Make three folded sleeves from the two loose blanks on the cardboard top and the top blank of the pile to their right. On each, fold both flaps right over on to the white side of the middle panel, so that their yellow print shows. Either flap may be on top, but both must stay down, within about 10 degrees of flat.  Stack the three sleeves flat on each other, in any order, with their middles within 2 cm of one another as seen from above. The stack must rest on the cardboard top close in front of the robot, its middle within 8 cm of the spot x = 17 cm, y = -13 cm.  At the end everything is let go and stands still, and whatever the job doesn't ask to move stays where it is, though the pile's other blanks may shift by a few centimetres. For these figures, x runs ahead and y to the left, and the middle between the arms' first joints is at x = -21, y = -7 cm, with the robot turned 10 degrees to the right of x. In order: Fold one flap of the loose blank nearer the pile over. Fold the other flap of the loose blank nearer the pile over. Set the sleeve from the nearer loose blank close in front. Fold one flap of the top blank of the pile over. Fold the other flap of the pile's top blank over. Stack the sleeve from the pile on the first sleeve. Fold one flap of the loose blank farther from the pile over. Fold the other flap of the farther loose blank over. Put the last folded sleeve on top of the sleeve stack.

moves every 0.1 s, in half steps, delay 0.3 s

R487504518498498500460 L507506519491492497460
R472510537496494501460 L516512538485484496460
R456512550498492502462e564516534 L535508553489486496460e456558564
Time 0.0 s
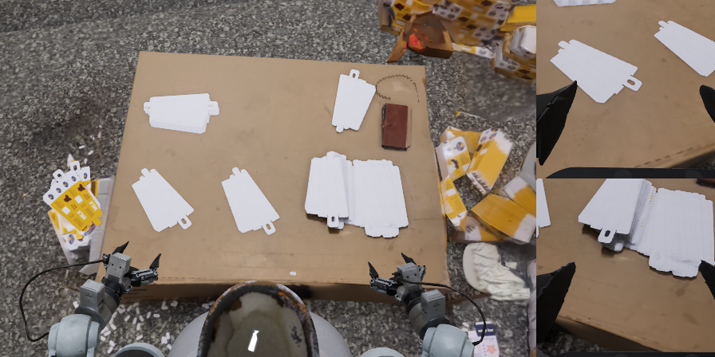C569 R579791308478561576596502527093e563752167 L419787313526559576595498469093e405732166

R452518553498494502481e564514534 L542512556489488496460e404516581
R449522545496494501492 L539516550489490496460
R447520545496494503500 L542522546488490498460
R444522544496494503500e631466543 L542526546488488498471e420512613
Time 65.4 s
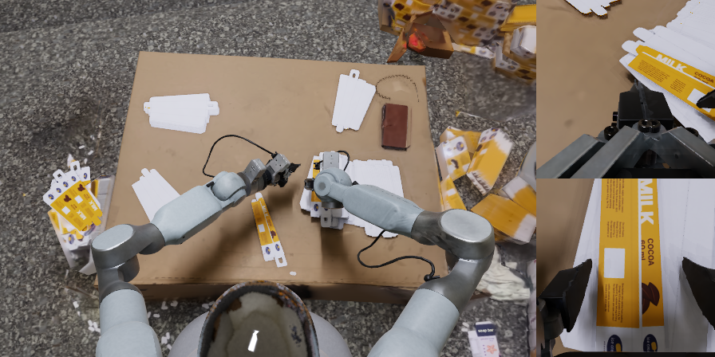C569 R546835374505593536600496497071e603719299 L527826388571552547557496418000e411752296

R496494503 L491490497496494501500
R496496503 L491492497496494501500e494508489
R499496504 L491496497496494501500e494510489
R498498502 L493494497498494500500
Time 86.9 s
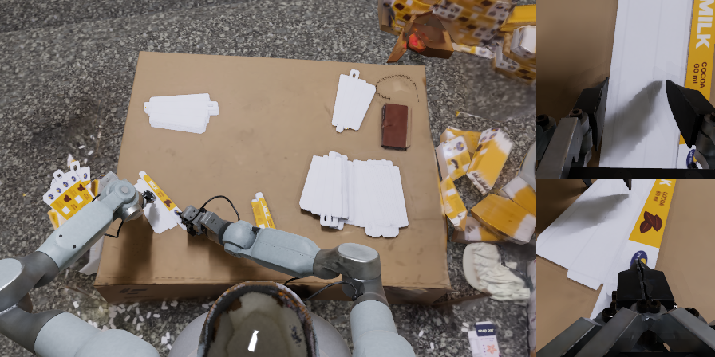C569 R426845353427555541549500587000e556764290 L401844357498597523575487564045e368724271

R511520490 L526496500
R511520490 L531474505
R511520490 L536452510
R511520490 L516462497501502494500
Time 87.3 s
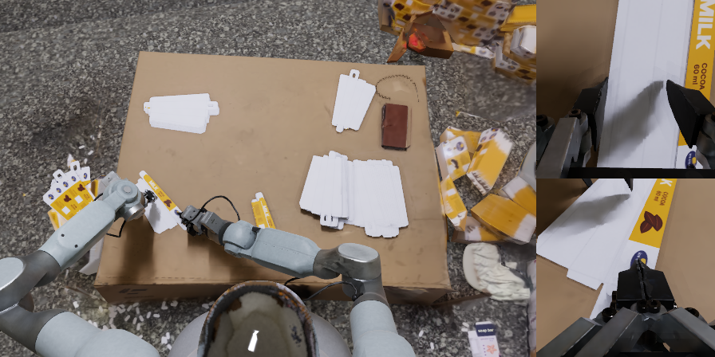C569 R426845353427555541549500587000e556764290 L402844358497597522575488565046e368724271

R511520490 L490484477501502494500
R511520490 L477510473e489502473
R511520490 L487522486e500514488
R511520490 L506522499
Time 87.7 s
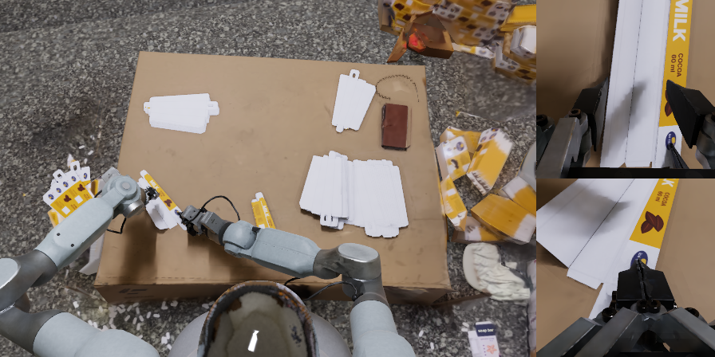C569 R426845353427555541549500587000e556764290 L403838356500597523575485564046e367723270

R511520490 L503520504
R511520490 L512510512
R511520490 L519502515
R511520490 L524490522
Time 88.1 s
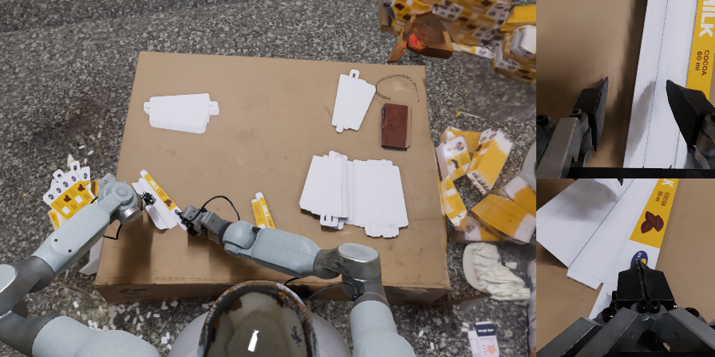C569 R426845353427555541549500587000e556764290 L402842355500598522575486564046e367724269

R511520490 L527482526
R511520490 L537484536
R511520490 L545494541
R511520490 L541508538
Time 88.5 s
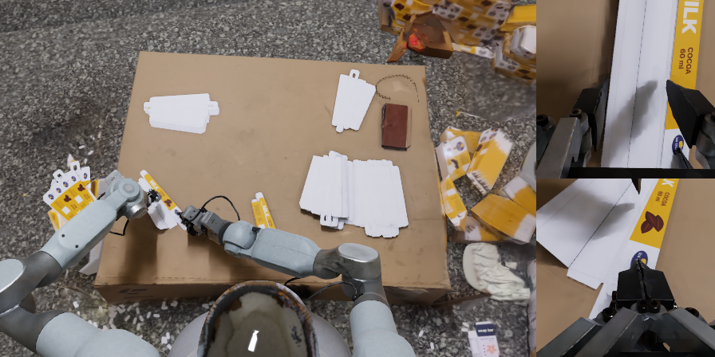C569 R426845353427555541549500587000e556764290 L407842358499598522575486564046e369726272

R511520490 L532516531
R522506488497504496500 L511516516e518526509
R536490488497510494500 L499512504e508518499
R551474489497512496500e553510477 L493502497
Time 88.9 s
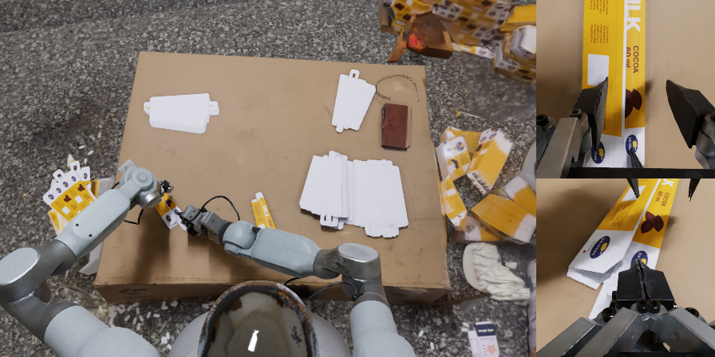C569 R426845353427555541549500587000e558764290 L416842366500598522575486564046e374730278

R554458493498510498500e562508473 L496494499
R536456498498508502500 L498492498
R526452500501506504500 L485490494495500507526
R530458497500506502500 L474490492492502512526
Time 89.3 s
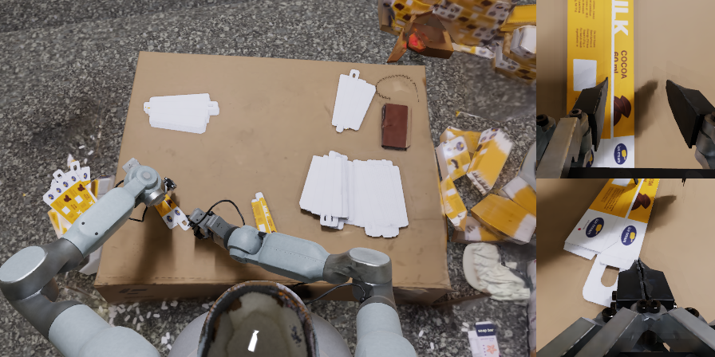C569 R435844350433559544554499584000e564765287 L417843367500598522575486564045e376732279

R530462499500506502500 L477492494491502510520
R522466498501506504500 L479496493493500509507
R516472499 L483500495495500507500
R512476502 L489504496
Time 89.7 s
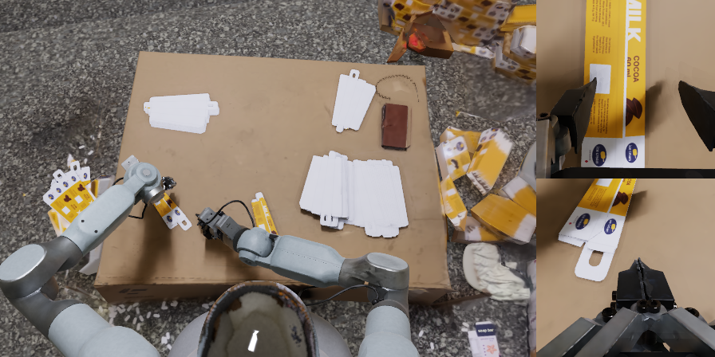C569 R444837349435560547559499581000e573764284 L413841366494598518576493564070e376732280

R511476504 L491504497496500503500
R509478505 L491504497
R507480505 L493502497498500502500
R505480507 L493502497499500504500
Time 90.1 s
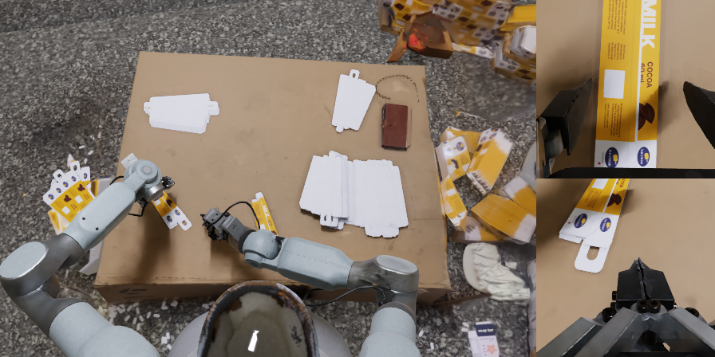C569 R447835348435560548560500580000e578764283 L411841365491598515576497565071e376731281

R505480507 L493502497
R505480507 L496502499498500502500
R503482508 L494502499
R501486508
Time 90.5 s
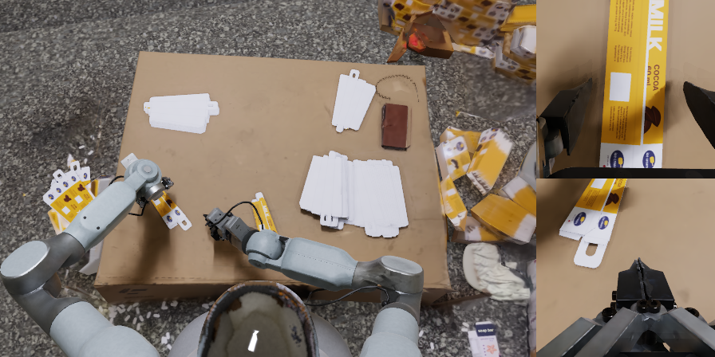C569 R449833348435560548560500580000e580763282 L410842365490598514576499565071e377732282

R497486507
R497488507
R497488507
R497488507
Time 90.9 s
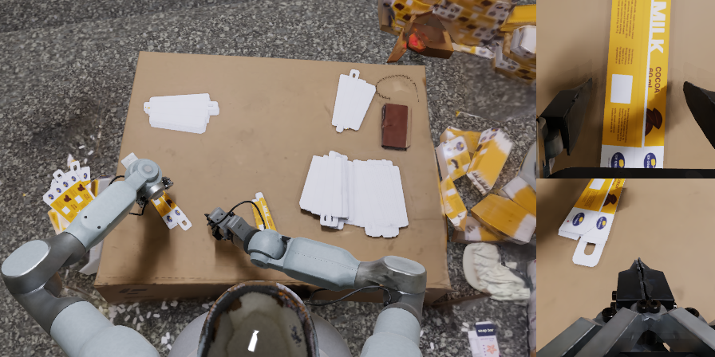C569 R450832348435560548560500580000e581762282 L409842365489598514576499565071e377732282

R497490507
R499494504
hold
hold
hold
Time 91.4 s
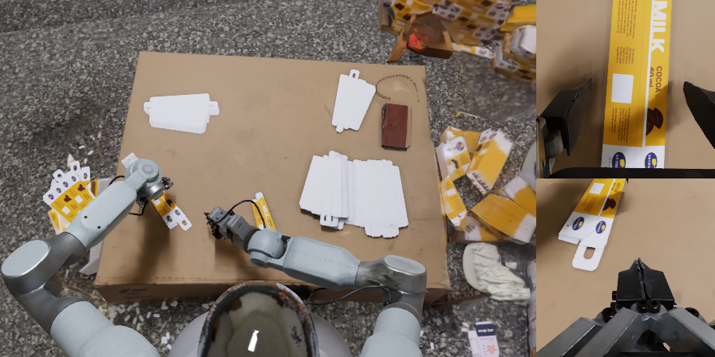C569 R450831349435559548560500580000e581762283 L409842365489598514576500565071e377732282

hold
L507510493500504500500
L514518487
L516516487498504498500
L510512496
L502510502
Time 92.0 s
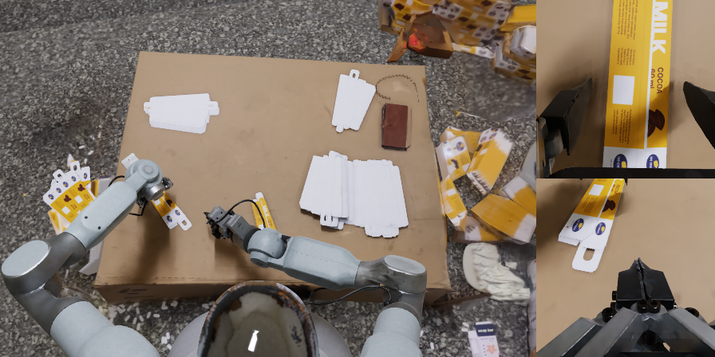C569 R450831349435559548560500580000e581762283 L409843364488598514577500564071e377732282

L500508500500500500476
L502506498500500500476
L504502499500500500482
L501502496500500500494
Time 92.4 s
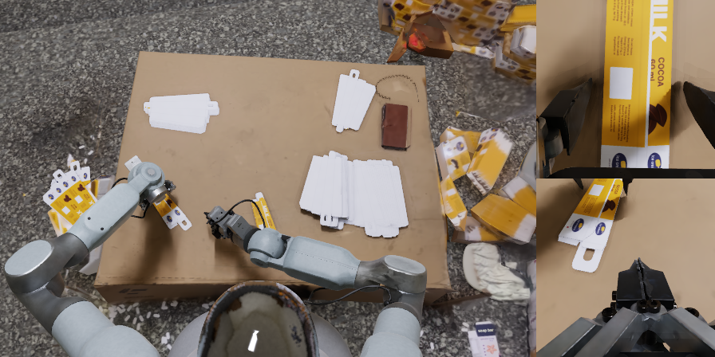C569 R450831349435559548560500580000e581762283 L410846363489598513578500563066e378733282

L501502496500500500495
L501502496500500500495
L502502498500500500495
L502496498500500500505
L501492496
L502480498
L502470500
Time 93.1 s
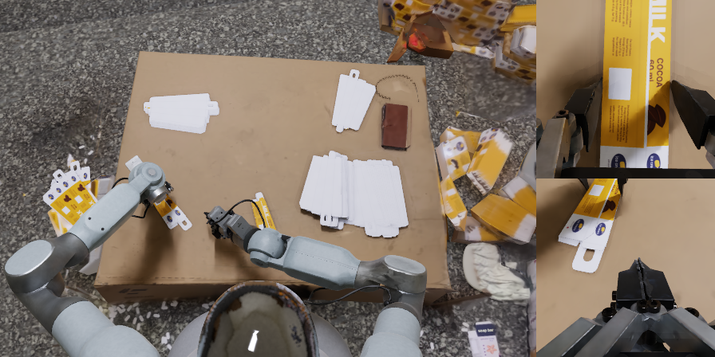C569 R450831349435559548560500580000e581762283 L411845364489598514578500563054e378733282

L503478504
L503492504
hold
hold
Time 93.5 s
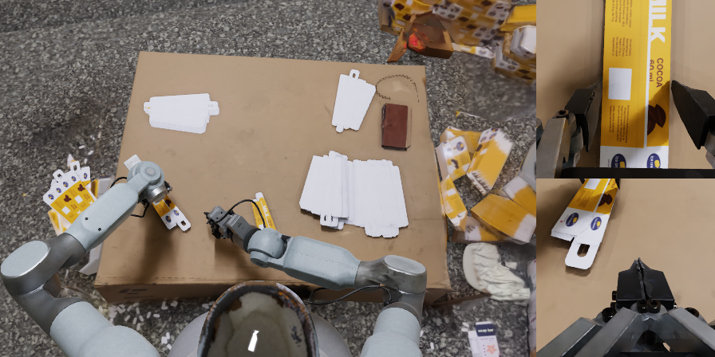C569 R450831349435559548560500580000e581762283 L410842363488598513578501563054e377731282

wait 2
R526498496500506498500 L525492494500504498500
R552494493498512498500 L549488488500510498500
R567494487498512498500 L566486485500512498500
R569492486498508498500 L570488484500510500500
R569490486498508500500 L570490484500510500500
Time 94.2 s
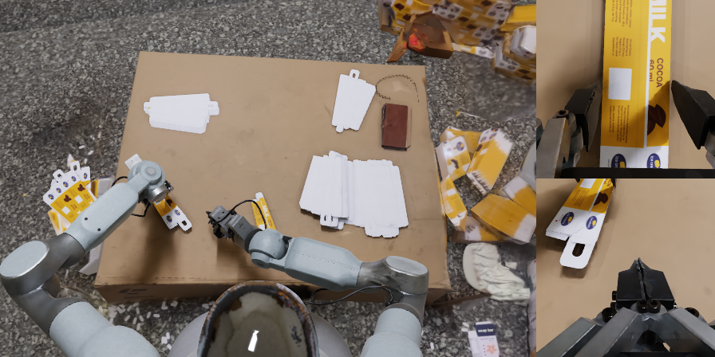C569 R454830349437559551562500578000e583762281 L413840362489598513579500561054e377731282

R545494492e534496470 L547494488500508500500
R545494488498506498500e531498468 L545494488500506500500
R559490486498508498500 L554494485500508500500
R573490488500508498500 L574494484500510498500
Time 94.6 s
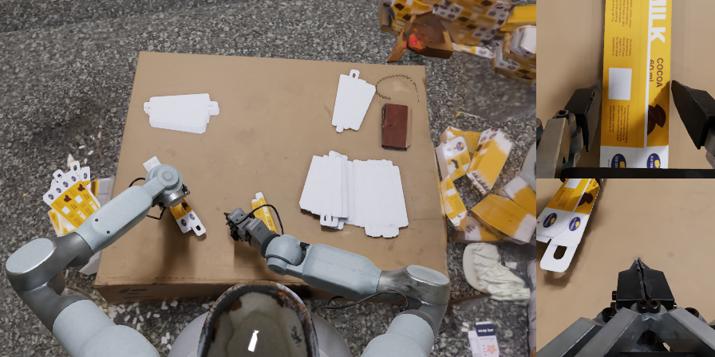C569 R468828348441560555568500573000e595759275 L427838359491599514584500555054e379733284

R545496488 L545496488500506500500e515514508
R543494489498506500500 L543496489500506500500e515514508
R559490488498508500500 L554498485500508500500
R575492487498510498500 L574496484500510498500
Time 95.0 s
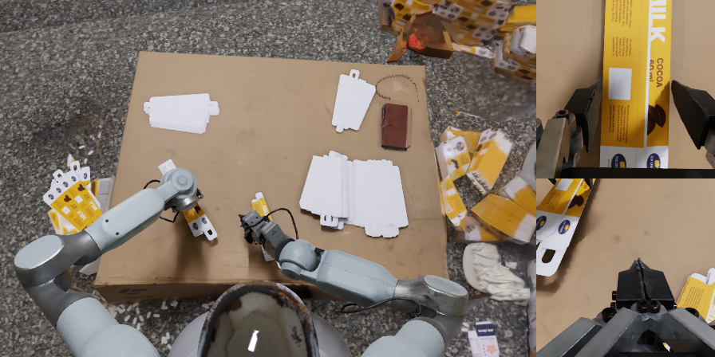C569 R479826346445561557571500570000e602757269 L437837357492599514586500551054e382734286

R545496490500506500500 L546500486500506500500
R543494489500504500500e525490467 L544500486500506500500
R559492488498506498500 L554500483500508500500
R575492489498510498500 L572500480500510500500
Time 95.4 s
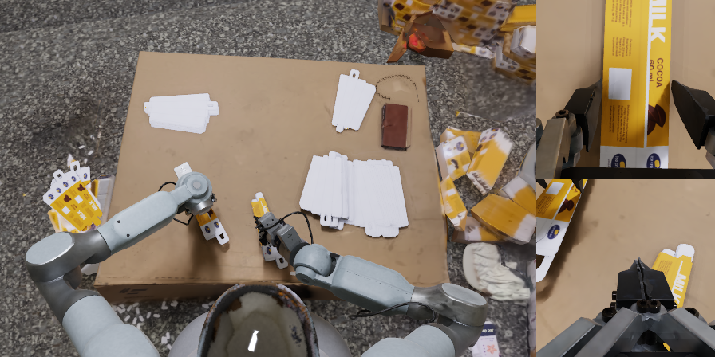C569 R491824344448561560576500566000e610752263 L449836354493599515588499547054e386737289

R545494490500506500500 L544500486500506500500e520496523
R545496488498506498500 L544500486500506500500e522494525
R559492488498508498500 L553500489500508502500
R574490492500508498500 L572502482500510500500
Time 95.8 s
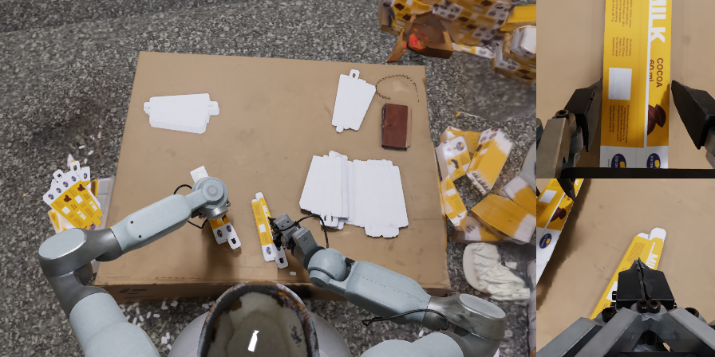C569 R502823343451562562578500562000e616748257 L458836351493599515590500543054e391739292

R545496490e521482466 L543500489
R545496490498506498500e519482466 L539502489500506500500
R559494488498508500500 L552504485498508500500e535496527
R576492491500510498500 L570504480498510500500e544496533
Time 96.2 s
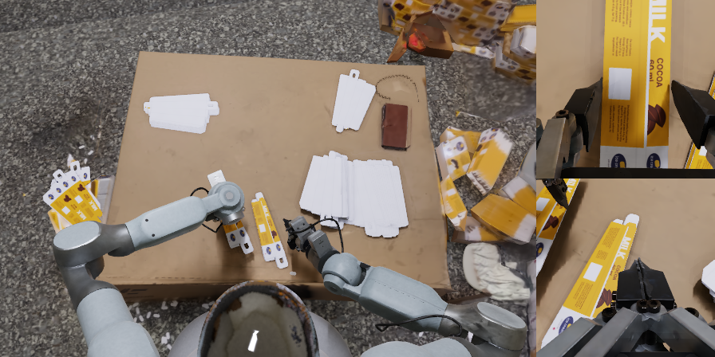C569 R514821341455563564582500558000e622741251 L470836348495599515593499538054e397740297

R547498492 L541502493
R545496492498504498500 L539506489500504500500
R558494492498506500500 L547508488500506500500
R566496495500508498500 L558508484500508500500e543496525
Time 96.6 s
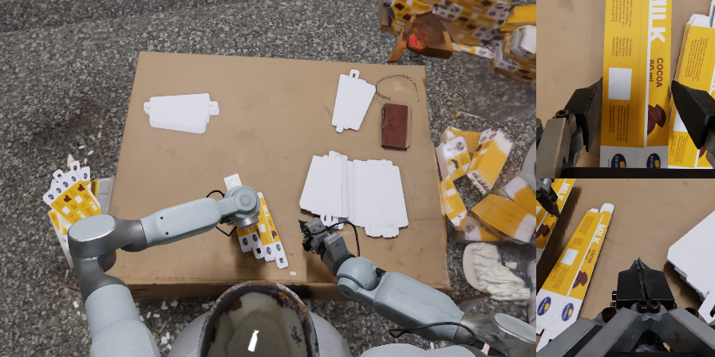C569 R526820340459563566585499553000e627735245 L482837345496599515595499532054e404740302

R547498492498506498500e512474476 L539508489e535488525
R536500494e509480478 L530508495
R532500497 L526510496
R530502499 L523510494
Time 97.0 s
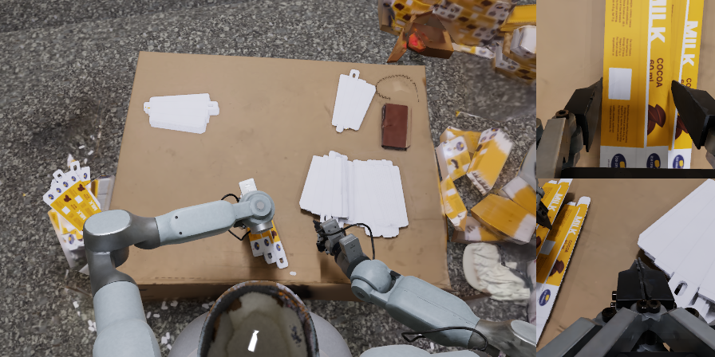C569 R536818339462564567587499549000e630729242 L490838342496599514596499529054e410741304

R528504499 L515508495e519486515
R524504498 L513508496e517480517
R520504499 L511504502
R516504499 L510504500
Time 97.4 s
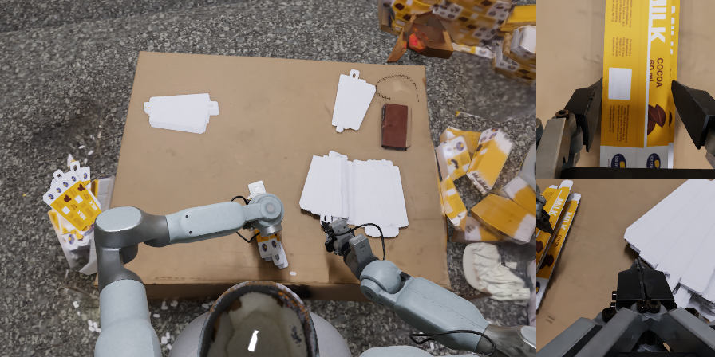C569 R542817339462564567587500549000e632724239 L496840341496599514596499529054e415741307

R516504499 L510504498
R512506498 L506504497e508486511
R508506499 L500508498e506484511
R504506497 L499510504
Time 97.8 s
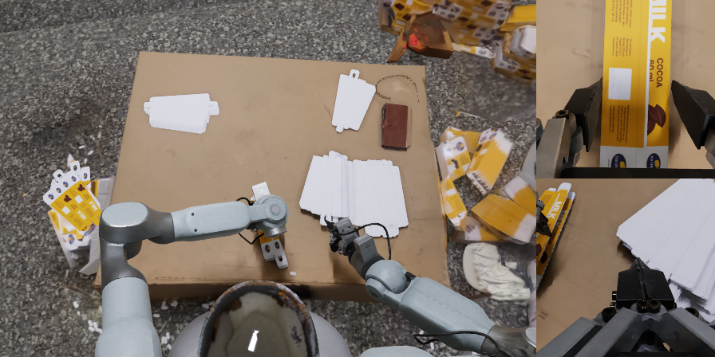C569 R544817339463564567587500549000e632722239 L498840341496599515596500529054e417739309

R504504497 L500508502
R504504497 L500504500
R504504497
hold
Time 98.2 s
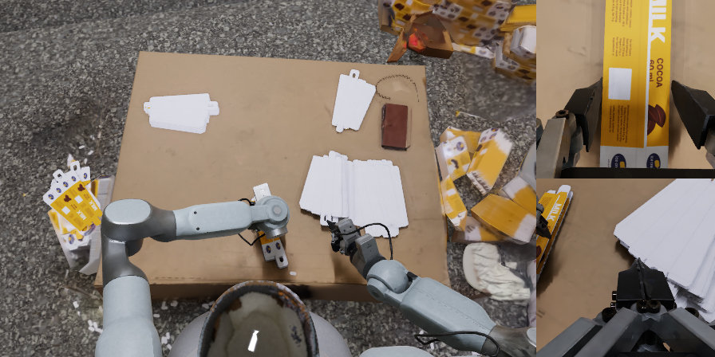C569 R545817339463564567587500549000e633722238 L499841341496599515596500529054e419737310

hold
hold
hold
L500500500500502500515
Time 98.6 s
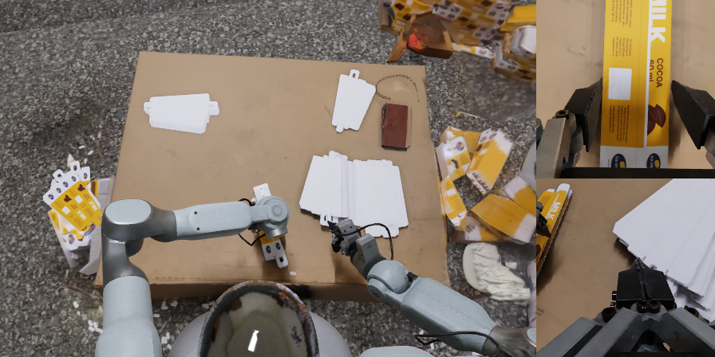C569 R546818339463564567587500549000e633722238 L499842340496599515596500529054e419737310

L500500500500502500515
L500500500500500500511
hold
hold
hold
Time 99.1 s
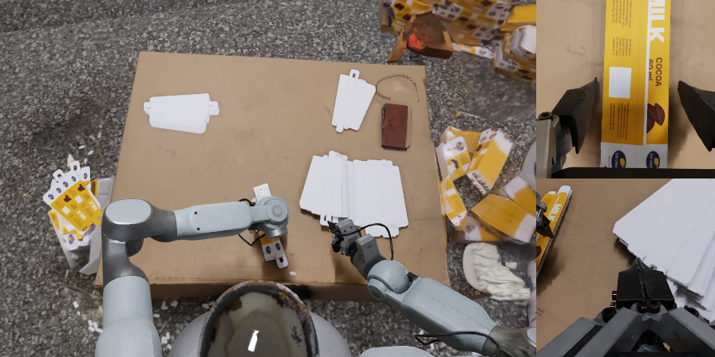C569 R546818339463564567587500549000e633722238 L499842340496599515596500529067e419737310

hold
L500498502
L500496500
L500480500
L500464500
L498454502
L492452499
L473440494
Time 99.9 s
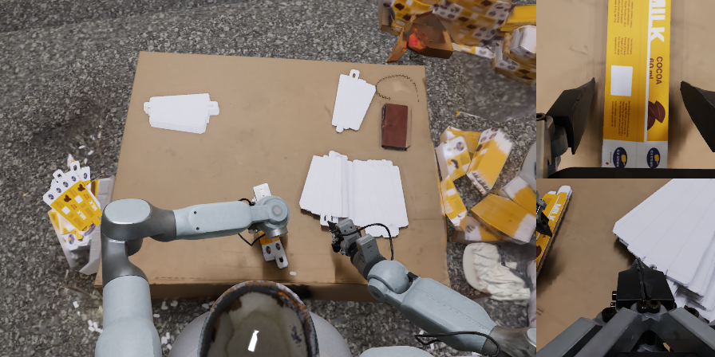C569 R546818339463564567587500549000e633722238 L498840340496599515596500529067e418736310

L458430491
L448428491e438448494
L445432489e438448490
L437438488
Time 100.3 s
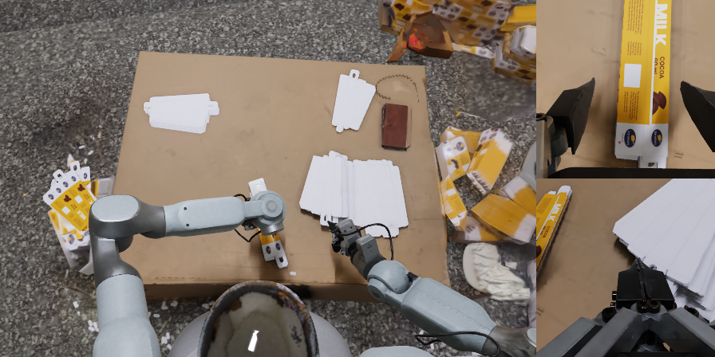C569 R546818339463564567587500549000e633722238 L494829340495599515596500529067e412731311

L437442484
L447446487
L456454489
L477474494
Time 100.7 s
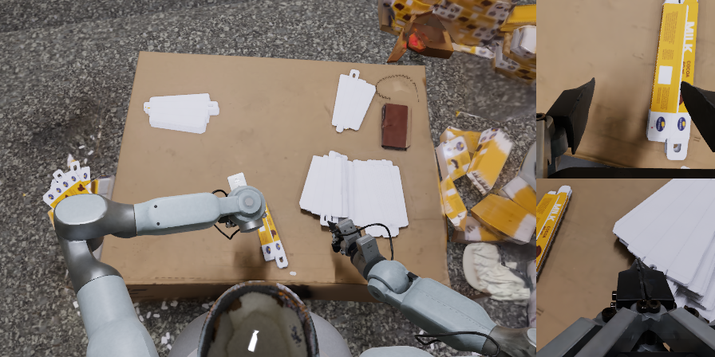C569 R546818339463564567587500549000e633722238 L480814338496599515596500529067e398721307

L493490497
L501498496
hold
hold
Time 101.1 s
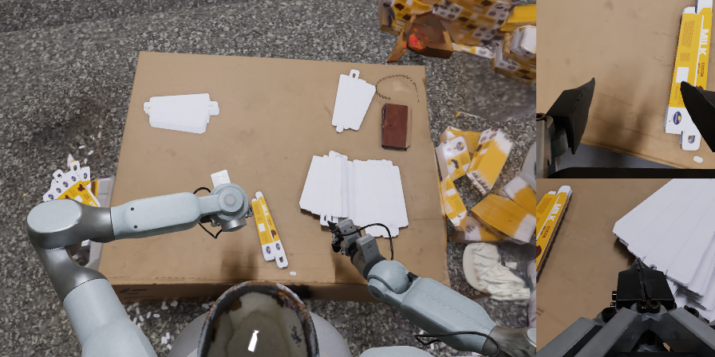C569 R546818339463564567587500549000e633722238 L474809337496599515596500529067e391717304

hold
hold
hold
hold
